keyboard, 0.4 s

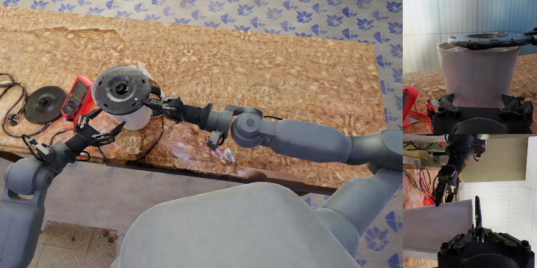R -163 624 347, -96 3 29, -3 -100 1, 13. L -282 721 353, 56 26 78, 81 0 -58, 89. Camera 842, 0 93 37, 100 0 0

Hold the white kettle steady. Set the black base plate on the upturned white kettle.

R> a1 f3 x13
